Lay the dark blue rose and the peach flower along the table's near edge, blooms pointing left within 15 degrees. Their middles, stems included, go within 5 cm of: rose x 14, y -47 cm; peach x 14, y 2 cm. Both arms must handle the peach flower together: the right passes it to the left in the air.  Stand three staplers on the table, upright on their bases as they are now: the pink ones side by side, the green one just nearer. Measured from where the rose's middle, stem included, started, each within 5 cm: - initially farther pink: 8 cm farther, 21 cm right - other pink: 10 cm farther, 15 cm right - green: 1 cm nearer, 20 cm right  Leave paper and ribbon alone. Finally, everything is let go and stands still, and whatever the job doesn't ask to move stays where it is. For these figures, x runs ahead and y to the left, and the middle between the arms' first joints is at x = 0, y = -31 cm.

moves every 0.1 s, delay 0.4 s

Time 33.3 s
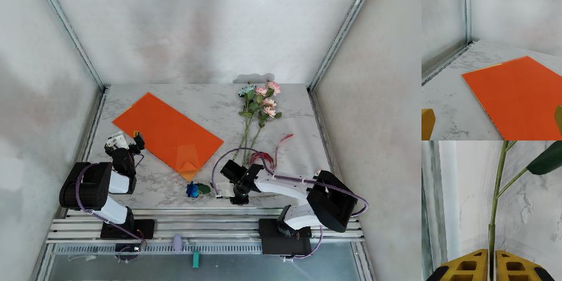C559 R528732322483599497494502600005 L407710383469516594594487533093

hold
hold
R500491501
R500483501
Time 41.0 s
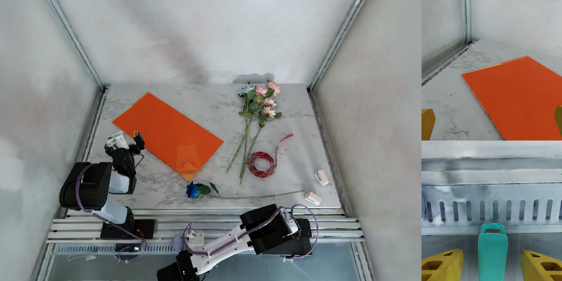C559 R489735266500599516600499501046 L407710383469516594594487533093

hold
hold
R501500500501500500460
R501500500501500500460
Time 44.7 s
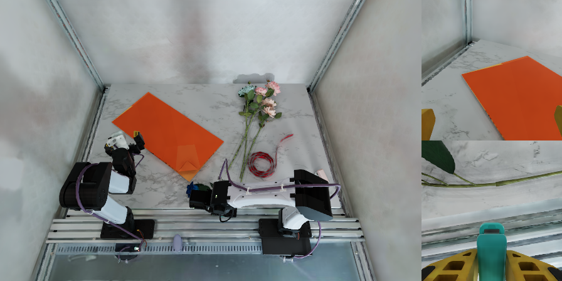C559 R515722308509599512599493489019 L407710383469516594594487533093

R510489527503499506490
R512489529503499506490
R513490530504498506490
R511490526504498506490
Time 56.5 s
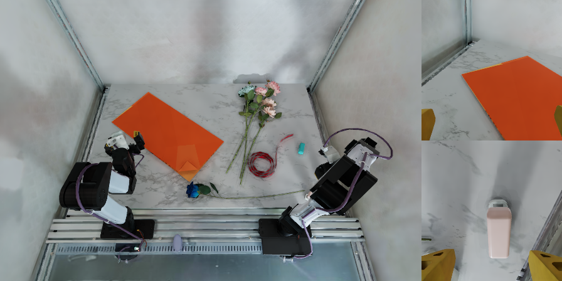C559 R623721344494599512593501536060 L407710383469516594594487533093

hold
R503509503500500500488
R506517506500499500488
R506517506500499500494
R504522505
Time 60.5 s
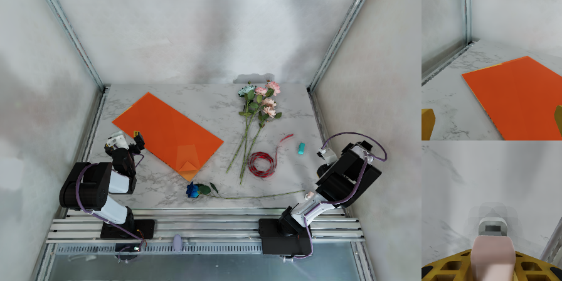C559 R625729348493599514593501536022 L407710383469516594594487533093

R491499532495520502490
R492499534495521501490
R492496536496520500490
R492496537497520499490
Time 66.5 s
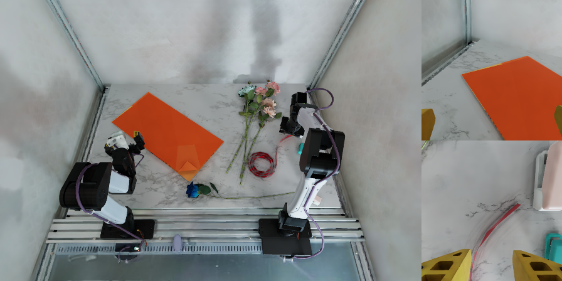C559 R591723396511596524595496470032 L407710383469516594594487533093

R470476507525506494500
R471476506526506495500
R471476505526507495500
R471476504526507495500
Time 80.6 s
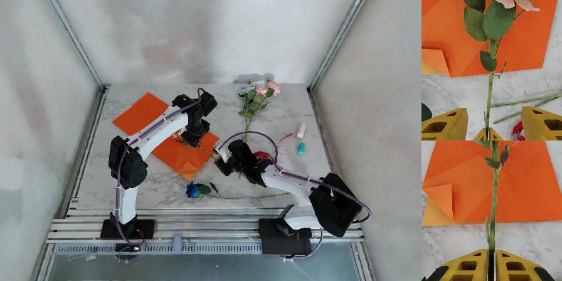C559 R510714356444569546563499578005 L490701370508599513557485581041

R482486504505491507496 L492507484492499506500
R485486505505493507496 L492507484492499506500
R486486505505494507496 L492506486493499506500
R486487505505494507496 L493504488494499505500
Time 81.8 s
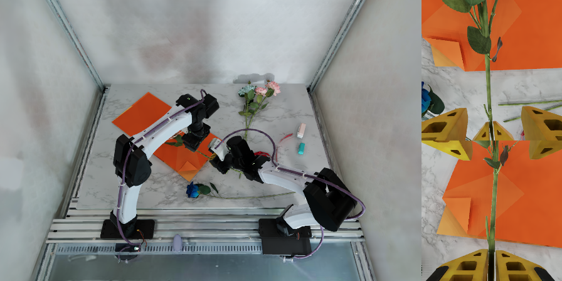C559 R504711357434564539550499587005 L490703366504600503556496583041

R502503499
R502503499
R502503499
R502503500
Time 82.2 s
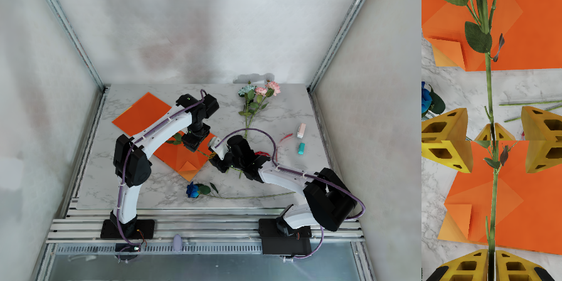C559 R503710357431561539549499587005 L490703366503600503556496583041

R501503499
R501503499
R501502499
R501502499 L501508500499500500493
R501502499 L501517499499500501493
R501502499 L502523498498500501492
R501502499 L502527498
R501502499 L504524500499500501500
R501502499 L505522501
R501502499 L506519501
R501502499 L505521500499500501500
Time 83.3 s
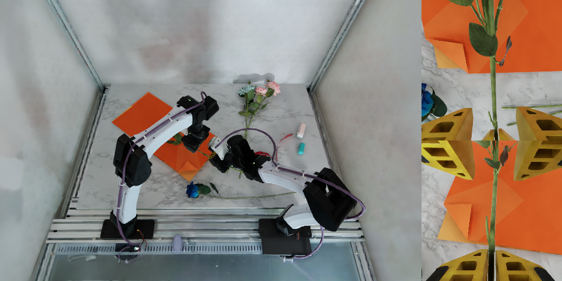C559 R503710357432561539549499587005 L489706365502600501556498583031

R501502499 L504521500
R501502499 L504522500
R501502500 L503523499
R501502499 L503519499
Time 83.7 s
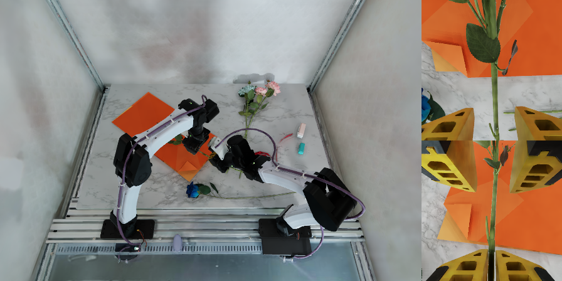C559 R503710357432561539549499587005 L489709365502600500556499583030

R501502499 L503516500
R501502500 L503513500
R501502500 L502513500
R501502499 L502513499
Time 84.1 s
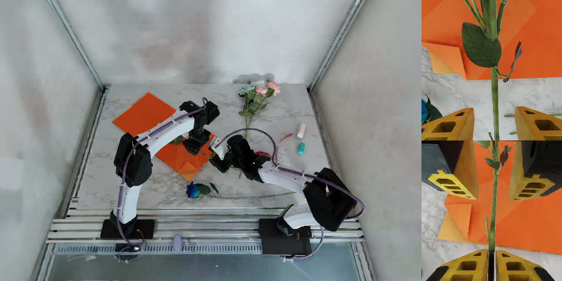C559 R503710357432561539549499587005 L489712364501600500556499583030

R501502499 L502513499
R501502499 L502511499
R501502499 L501507500
L501503501
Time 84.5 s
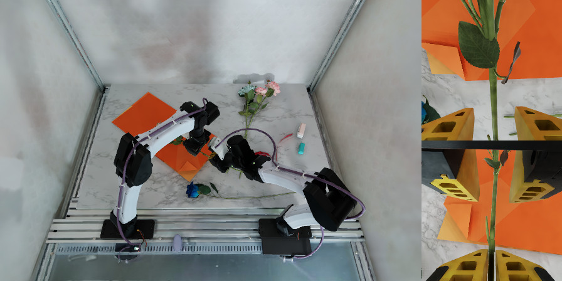C559 R503710357432561539549499587005 L490712365502600500556499583030

hold
hold
hold
hold
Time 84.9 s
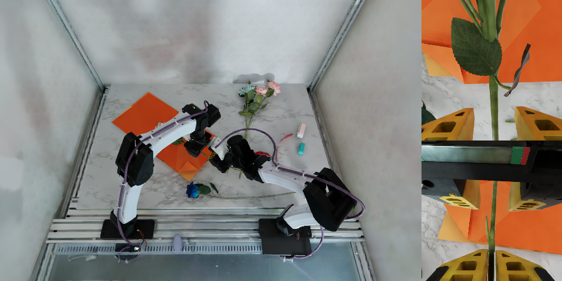C559 R503710357432561539549499587005 L490715364501600499556500583030

L499500500499500501470
L499500500499500501470
L499499500499500501489
L499498500
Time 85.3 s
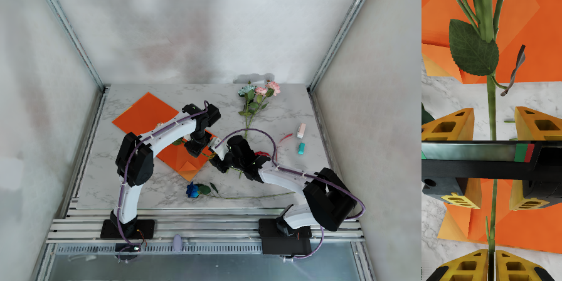C559 R503710357432562539549499587005 L490715365501600500556500583030

L499498501
L499498500
R499499500500500500530 L499498500
R499499500500500500530 L498498500
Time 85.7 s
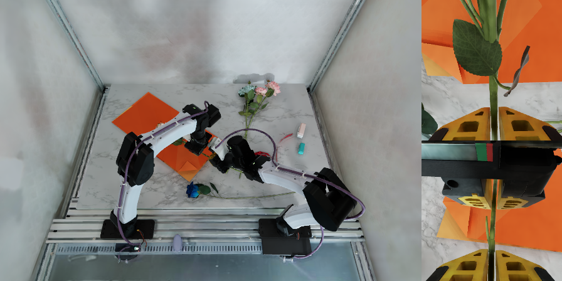C559 R504711357432562539550499587005 L491716364501600499556500583005

R499499500500500500521 L498498500
L498497499
L498497499
L498498499
R506486497 L498499500
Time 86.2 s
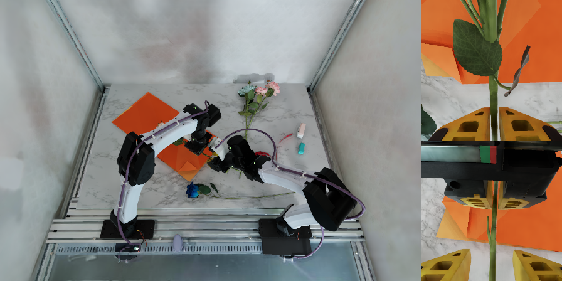C559 R504711357432562539550499587033 L491716365501600499556501583005

R512472494
R516459490
R516452496 L493499497500499499496
R515458500501499501500 L487499494500497499496
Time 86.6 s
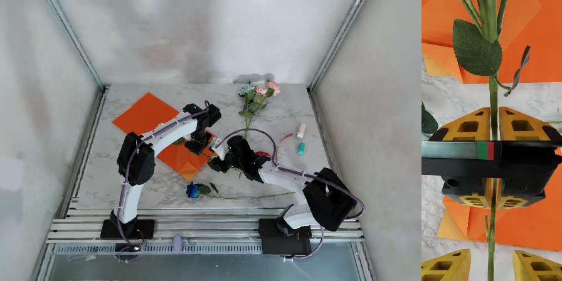C559 R504711357433563539550499587034 L490716364500600498556501583005

R524480503498498497500 L476498488500495499496
R532495503495498494500 L469494486502493498496
R539501502495497493500 L465488489505490496496
R539499501496496494500 L466487492507489494496
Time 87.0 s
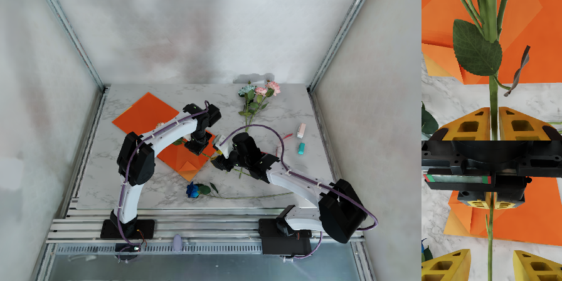C559 R508701356433562541551499586034 L490716364499600498556502583005

R537496499497494495506 L467491493507489495496
R536495498497494496506 L467495492506490495496
R535495496497493496505 L467497491506490496496
R535496494497493495500 L467497490506490496496
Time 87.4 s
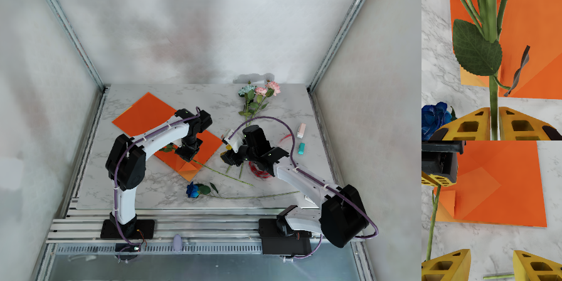C559 R519701360439569540554500584034 L479717356496600493552508585005

R535498492496493495500 L468497490506491496496
R536500491496493495500 L467497490506491496496
R536503489495493495500 L467499489505492496496
R535505488494493495500 L466500488505493497496
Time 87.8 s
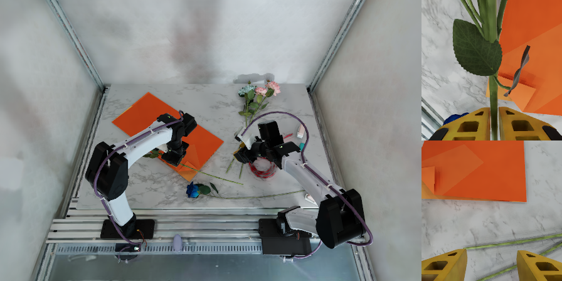C559 R533703362444574537555500583040 L467716351497600494544507590005

R534506485493493495506 L467501487505494497496
R534506484493493495506 L467501486505496497496
R534505482493494495505 L467502486505497497496
R533505481492494495500 L466502485505497497496
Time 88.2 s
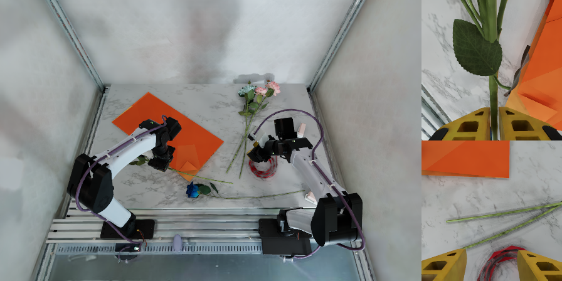C559 R547704363450579535555498583041 L455715345498600495535506594005

R533505478492494495500 L466503484504498498496
R533506477492494494500 L466504482504499498496
R534507474492495494500 L466504480503500499496
R534507473492495493500 L466505477502500499496
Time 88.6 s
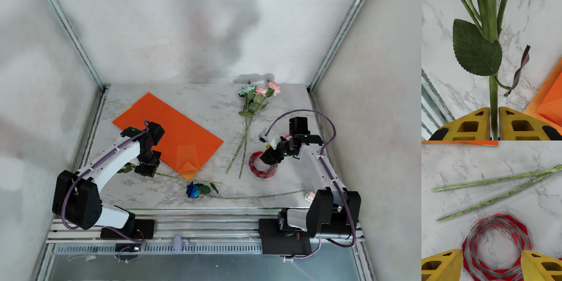C559 R560706361456585531555498584047 L444715340499600496527504596005

R534507471492496493506 L466505476501501499496
R533507470491496493506 L466506473500501500496
R531507468491496494505 L467507472
R530507466491495494500 L468507472499503500496
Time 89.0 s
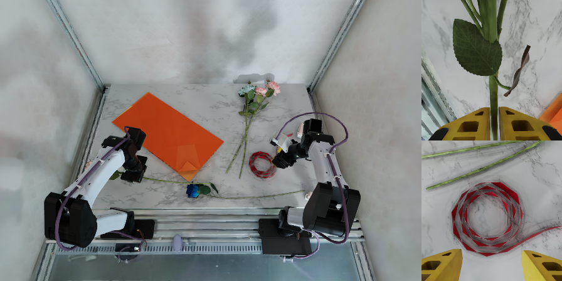C559 R572708357462589526554498584048 L433716335501600500521500598005

R528507464491495495500 L474516477499505499496
R527507462490495495500 L481525481499506499496
R525508460490496495500 L491536488500507499496
R523509458489496496500 L496541500504506500496
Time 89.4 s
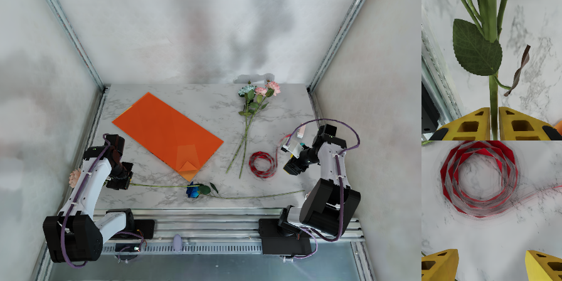C559 R585711352471593523555497584055 L421716328501600501514499599005

R520510456489496497505 L497543509507505501496
R518511454489496498505 L496543514508503502496
R514511453489495498505 L495535516509502502496
R510510456490495499500 L495526517509502502496
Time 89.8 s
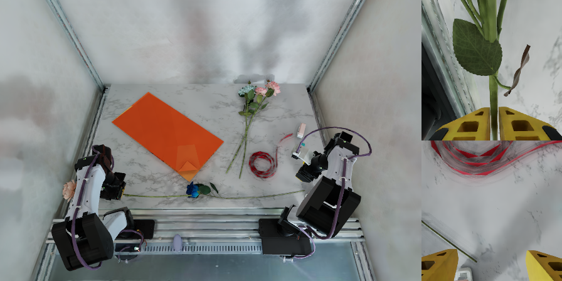C559 R597712344480596519555495583055 L416724319503600493515506599005

R504507463491495500500 L494517517510502502496
R500507468492496501500 L495511514508501502496
R497507472493496502500 L496508511507501502496
R496507474494497502500 L497506508506501501496
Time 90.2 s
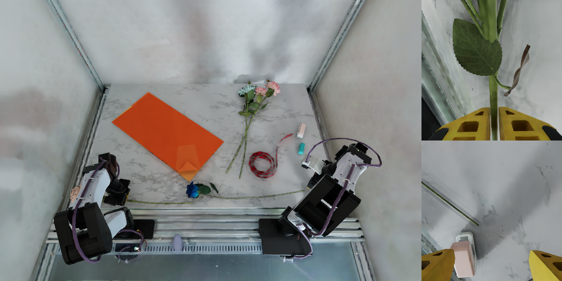C559 R608715335488598514555495583061 L416735318503600492518507598005

R496506477495497502500 L498506506505501501496
R496505481496497502500 L498506505504501501496
R495503485497498502500 L498505505504501501496
R493505489498498502500 L498504505504500501496
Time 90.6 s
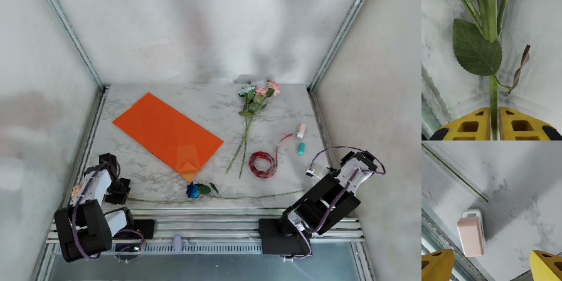C559 R612717328491599509554497584062 L415737321502600496518503598005

R492508491498498502500 L498502505503500501496
R492509491498499503500 L499500504
R493509492498499502500 L499499503
R494506493
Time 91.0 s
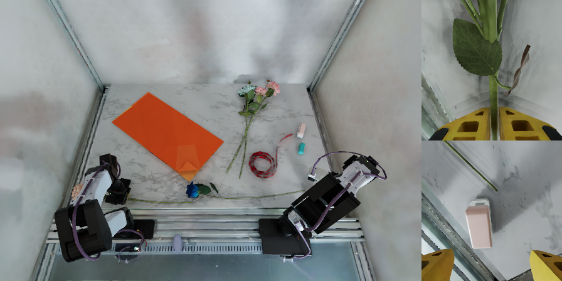C559 R613718324491599507553499585062 L415738321502600497519502598005

R493504493498499503500
R493502493498499503500
R492502493498500503500
R492502493498500503500
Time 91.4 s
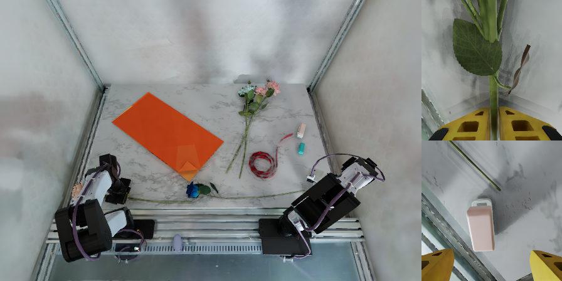C559 R613720324492599506552499585062 L415739322501600500519500598005

R492502493498500503500
R492502494498500503500
R493501495499500503500
R494500496
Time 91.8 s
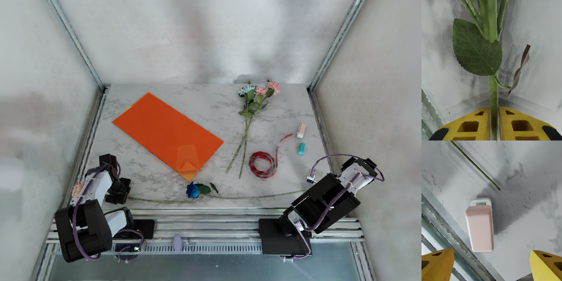C559 R613721324492599506552499585062 L415739322501600500519500598005

R495499497
R495499498
R495499498
R496499499
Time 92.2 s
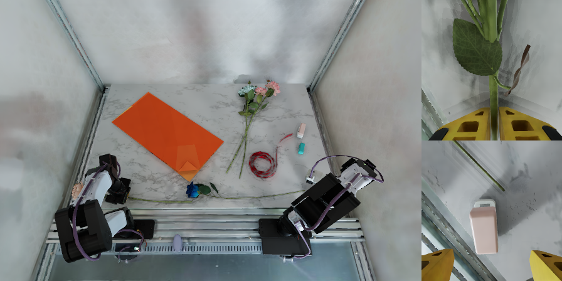C559 R613721323491599506552500585062 L415739322501600500519500598005

R498499500
hold
hold
hold
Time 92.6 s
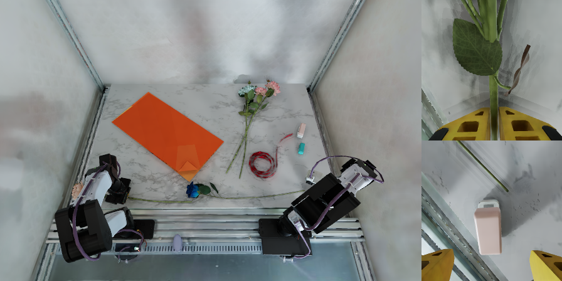C559 R612721322490599505552501585062 L415739322501600500519500598005

hold
L500500499500500500520
L500500499500500500520
L501500499500500499515
hold
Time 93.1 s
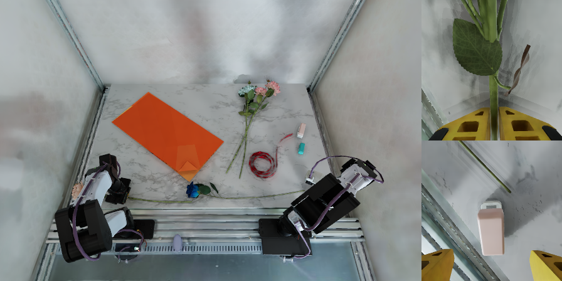C559 R611721322489599505552502585062 L415739322501600500519500598005

hold
hold
R500509501 L502493499
R499518501500499500500 L502485499
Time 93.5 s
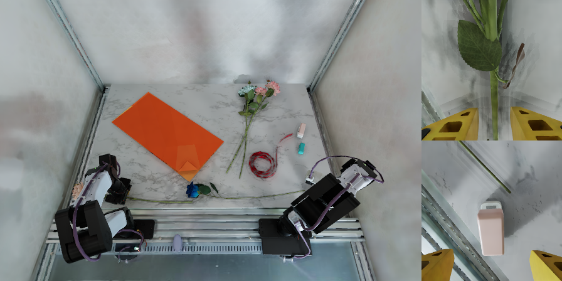C559 R611721322489599505552502585062 L414739322501600500518499598023

R498529501500498499490 L501473500
R501536504501497498490 L501465501
R505531506501497497492 L504460503499500499523
R509523508502498496500 L507460503497500498523
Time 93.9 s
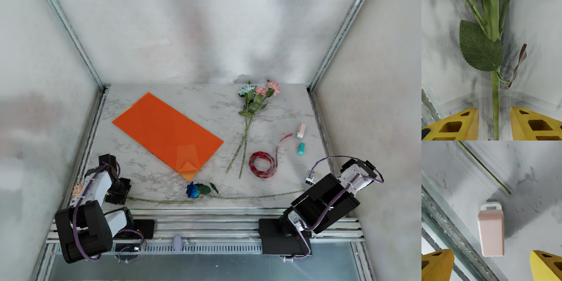C559 R611722322488599505552502585062 L414738322501600500518500598023

R510514510503498495500 L509464503496500498512
R508512509502498496500 L509470502496499498500
R506510507501498497500 L508481498495498498500
R504509506 L508486499495498498524
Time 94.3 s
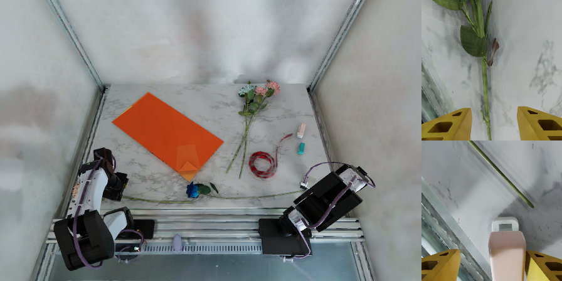C559 R608730320486599503552505585051 L413728325500600504519496598040

R504507505 L508488502495498498524
R503507505 L507488505496498498513
R503506505 L506490505497498499500
R503506504 L505491504498497499500
